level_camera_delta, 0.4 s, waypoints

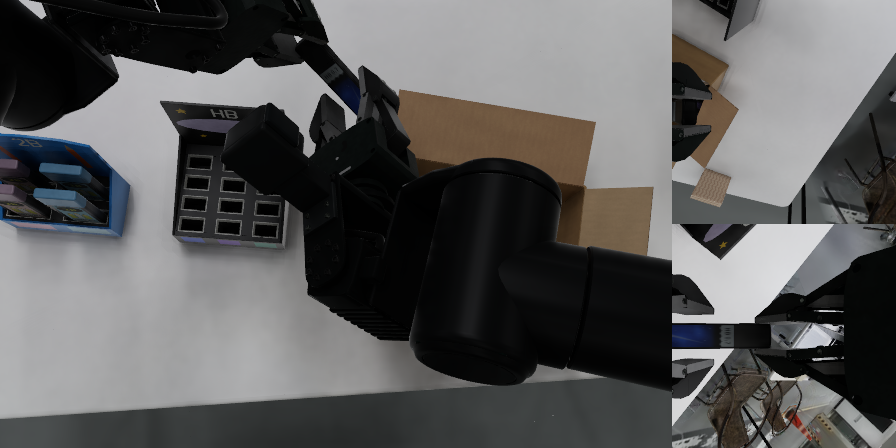R 17 556 252, -4 45 89, 75 -58 33, 39. L -29 521 294, 53 81 24, 75 -58 32, 22. Camera 803, 0 97 24, 100 0 0

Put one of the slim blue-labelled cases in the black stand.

R505480460499500501501 L501499501500500500488
